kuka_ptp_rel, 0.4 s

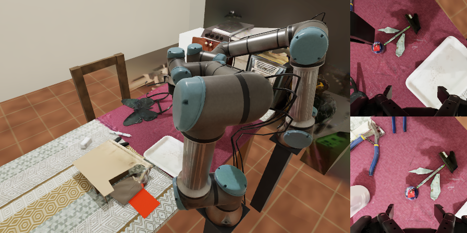R joints 109 -76 99 -113 -90 -31, 489 2 165, 0 0 -100, -77 64 0, 79. L joints 56 -95 113 -108 -90 -88, 434 173 207, -1 0 -100, -81 59 1, 88. Camera -199 759 875, 57 -52 -63, -67 -74 0

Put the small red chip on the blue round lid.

R: PTP_REL {A1 0.04, A2 0.13, A3 -0.06, A4 0.04, A5 0.00, A6 0.04}
R: GRIP(87.6)
